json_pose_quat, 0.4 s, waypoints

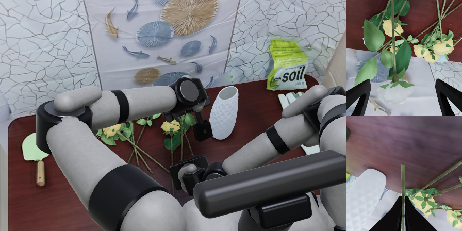R 339 -44 68, 59 -35 -73, 11 93 -36, 4. L 455 -24 200, 43 19 -88, -24 97 10, 81. Camera -166 165 1138, 53 -15 -83, -28 -96 0
{"right": {"position": [0.339, -0.044, 0.068], "rotation": [0.316, -0.003, 0.929, -0.191], "gripper": 0.004}, "left": {"position": [0.455, -0.024, 0.200], "rotation": [0.231, -0.106, 0.964, 0.075], "gripper": 0.081}}

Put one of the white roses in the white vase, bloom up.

{"right": {"gripper": 0.000}, "left": {"position": [0.464, -0.026, 0.173], "rotation": [0.225, -0.100, 0.967, 0.072], "gripper": 0.052}}
